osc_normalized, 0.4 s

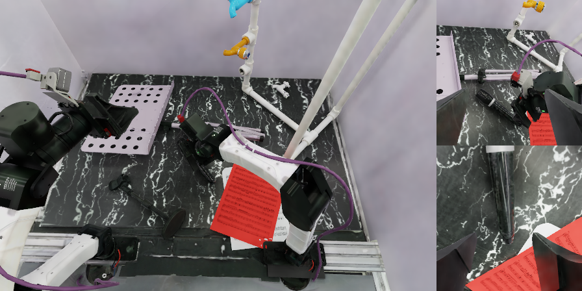R 282 3 108, 37 26 -89, 58 -82 0, 65. L 266 195 404, 90 -42 -14, -34 -85 41, 86. Camera -89 -39 878, 49 -1 -87, 2 -100 3

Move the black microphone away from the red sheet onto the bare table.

[0.008, 0.012, -0.013, -0.006, 0.008, 0.013, -0.49, 0.000, 0.000, 0.000, 0.000, 0.000, 0.000, -1.00]
